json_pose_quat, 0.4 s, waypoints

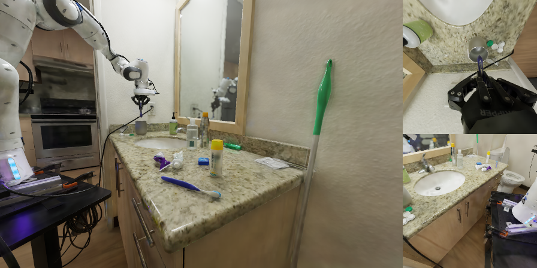R 715 90 211, 31 37 -88, -78 63 0, 12. Camera -183 -800 200, 91 38 -15, 39 -92 3
{"arm": {"position": [0.715, 0.090, 0.211], "rotation": [0.225, -0.417, 0.874, 0.106], "gripper": 0.012}}

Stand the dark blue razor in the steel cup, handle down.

{"arm": {"position": [0.727, 0.105, 0.157], "rotation": [0.226, -0.412, 0.876, 0.106], "gripper": 0.000}}
